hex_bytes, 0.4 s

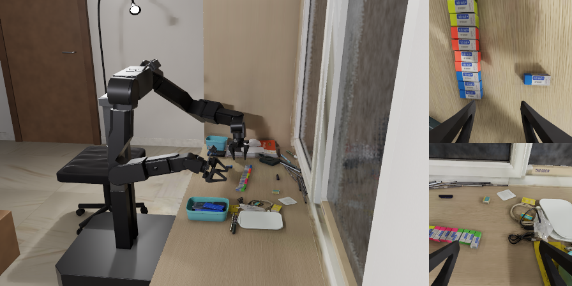R 45 708 1538, 94 34 -10, -9 -3 -100, 99. L 131 763 1861, 7 98 -20, -97 11 23, 55. Camera 813, 0 34 94, 100 0 0

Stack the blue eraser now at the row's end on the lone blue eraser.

80080080080080080002F79E6B384F7EE8097F4807
